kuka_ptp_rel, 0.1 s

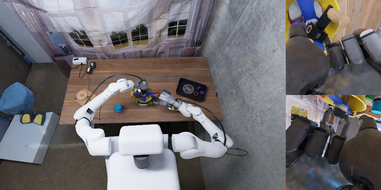R joints -73 -67 -12 -109 -43 32 -29, 406 -105 209, 34 62 -71, -66 -39 -65, 36, tips -52 -145 231, -50 -190 233, -17 -148 130, 6 -146 128, 25 -145 122. L joints 11 39 54 -109 45 -23 -44, 491 -28 181, 24 20 -95, 63 -78 0, 48, tips -83 137 220, -84 196 220, -37 148 124, -17 150 123, 3 155 118. Camera -130 -5 1335, 46 -2 -89, -5 -100 -1

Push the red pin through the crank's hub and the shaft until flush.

R: GRIP(38.7)
L: PTP_REL {A1 0.12, A2 0.10, A3 -0.03, A4 -0.09, A5 0.03, A6 0.02, A7 0.16}
L: GRIP(53.6)
